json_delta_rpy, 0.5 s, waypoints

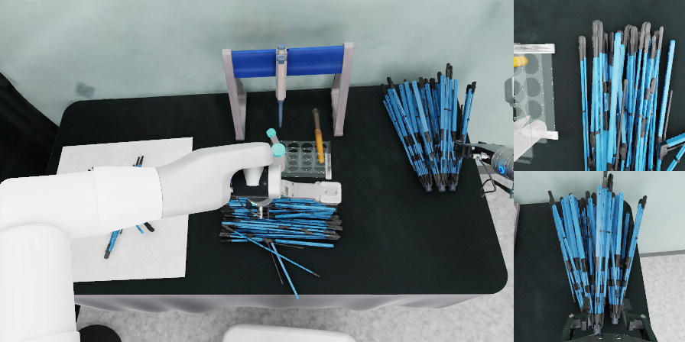R 531 -396 182, 64 -2 -77, -5 -100 -2, 40. L 440 51 83, 21 0 -98, -98 1 -21, 20. Camera 152 -11 876, 42 10 -90, 3 -100 -9

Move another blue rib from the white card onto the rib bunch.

{"right": {"rotation": {"roll": 0.1, "pitch": 0.1, "yaw": 0.0}}, "left": {"position": {"x": -1.5, "y": -0.1, "z": -17.7}, "rotation": {"roll": 0.2, "pitch": 0.2, "yaw": -0.3}, "grip": 0.51}}
